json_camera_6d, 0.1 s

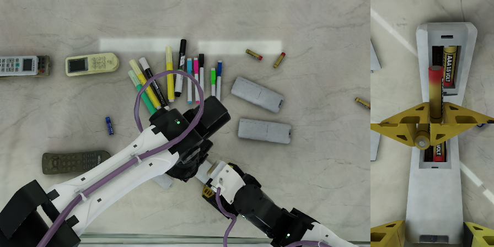R 68 128 822, -57 -33 75, 63 -76 15, 44. L 12 86 794, 14 31 94, 64 -76 15, 9. Camera 847, -1 -20 -98
{"right": {"position": [0.068, 0.128, 0.822], "rotation": [-0.524, -0.562, -0.640, 0.635, -0.759, 0.147], "gripper": 0.044}, "left": {"position": [0.012, 0.086, 0.794], "rotation": [-0.759, -0.577, 0.301, 0.637, -0.756, 0.155], "gripper": 0.009}}

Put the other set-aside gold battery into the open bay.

{"right": {"position": [0.068, 0.128, 0.823], "rotation": [-0.522, -0.563, -0.641, 0.635, -0.758, 0.149], "gripper": 0.034}, "left": {"position": [0.013, 0.088, 0.812], "rotation": [-0.757, -0.581, 0.300, 0.640, -0.753, 0.155], "gripper": 0.003}}
